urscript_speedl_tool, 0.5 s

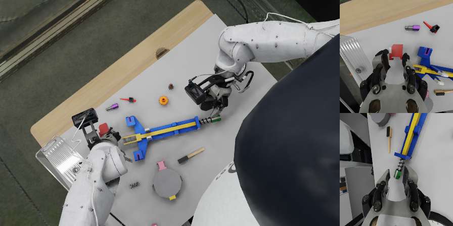R 131 1007 190, -26 68 -68, -47 53 70, 36. L -214 1022 119, -20 87 45, 90 -1 43, 35. Camera 1082, 0 98 18, 100 0 0

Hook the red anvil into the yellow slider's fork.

speedl(in_tool([0.059, -0.020, 0.007, -0.11, 0.36, -0.60]), a=5) # right
rq_move(178) # right
speedl(in_tool([-0.039, 0.047, -0.075, -0.43, -0.21, 0.48]), a=5) # left
rq_move(255) # left
